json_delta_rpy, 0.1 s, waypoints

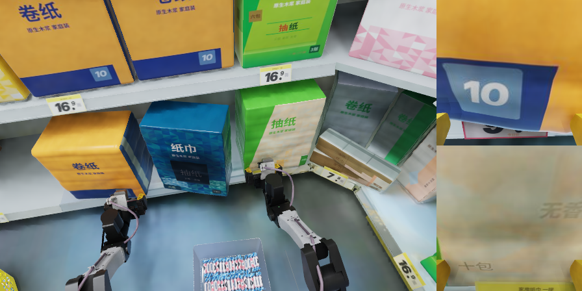R 621 -96 50, 95 23 -22, 24 -97 0, 94. L 458 443 42, 95 20 -24, 21 -98 0, 94. Camera 1 -20 936, 64 10 -76, 8 -99 -6

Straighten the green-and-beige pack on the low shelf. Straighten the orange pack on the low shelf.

{"right": {"position": {"x": 23.4, "y": 2.5, "z": -6.9}, "rotation": {"roll": -0.2, "pitch": 0.7, "yaw": -0.7}}, "left": {"position": {"x": 43.0, "y": 2.9, "z": 6.4}, "rotation": {"roll": 0.1, "pitch": -1.3, "yaw": 1.1}}}
